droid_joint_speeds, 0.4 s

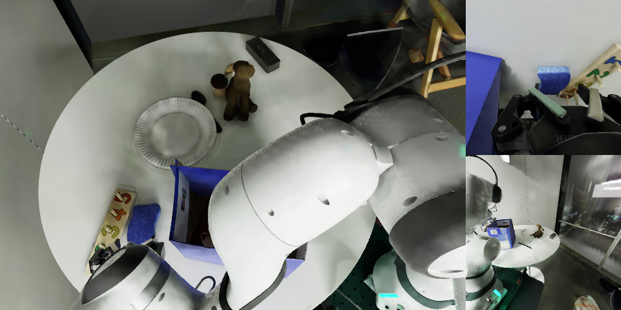R joints 27 33 32 -104 -63 113 127, 471 442 44, 50 -35 -79, 58 82 0, 77. Camera 210 384 805, 34 -30 -89, -66 -76 1

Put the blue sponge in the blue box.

[-0.02, 0.05, -0.04, 0.00, -0.04, 0.06, 0.01, 0.11]
